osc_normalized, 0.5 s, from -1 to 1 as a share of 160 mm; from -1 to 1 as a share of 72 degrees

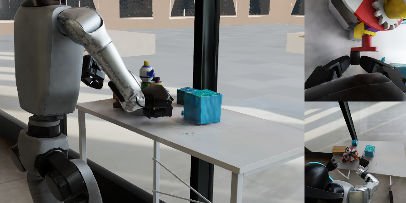R 326 -84 26, 54 38 -75, 84 -21 50, 16, tips -24 68 123, -23 90 116, -53 38 50. L 259 144 90, 64 -20 -74, 12 -93 36, 0, tips 18 81 117, 19 85 120, 50 39 48. Camera -589 -1060 372, 65 72 -22, 74 -67 1

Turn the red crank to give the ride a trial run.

[0.150, -0.036, 0.033, 0.000, 0.000, 0.000, 1.00, 0.000, 0.000, 0.000, 0.000, 0.000, 0.000, 0.000, 0.000, 0.000, 0.000, 0.000, 0.000, 0.000, 0.000, 0.000, 1.00, 0.000, 0.000, 0.000, 0.000, 0.000, 0.000, 0.000, 0.000, 0.000]
